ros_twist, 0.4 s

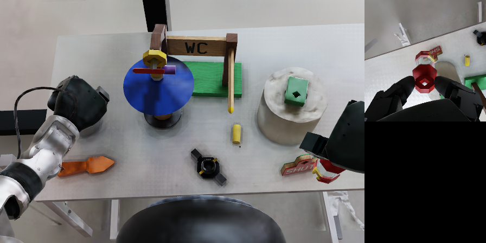R 227 -204 201, 25 -7 -97, 28 96 0, 28, tips -14 68 131, -15 104 129, -50 44 61. L 381 237 59, 28 33 -90, 71 -70 -3, 26, tips 27 69 121, 30 101 126, 53 42 46. Camera -8 5 766, 46 3 -89, 1 -100 -3

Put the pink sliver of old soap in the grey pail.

right_twist: {linear: {x: 0.000, y: 0.000, z: 0.000}, angular: {x: 0.00, y: 0.00, z: 0.00}}
right_gripper: {position: 0.000}
right_thumb: {thumb_x: 0.000, thumb_y: 0.000, thumb_z: 0.000}
right_index: {index_x: 0.000, index_y: 0.000, index_z: 0.000}
right_middle: {middle_x: 0.000, middle_y: 0.000, middle_z: 0.000}
left_twist: {linear: {x: 0.000, y: -0.001, z: 0.001}, angular: {x: 0.00, y: 0.00, z: -0.01}}
left_gripper: {position: 0.033}
left_thumb: {thumb_x: 0.000, thumb_y: 0.000, thumb_z: 0.000}
left_index: {index_x: 0.000, index_y: 0.000, index_z: 0.000}
left_middle: {middle_x: 0.000, middle_y: 0.000, middle_z: 0.000}
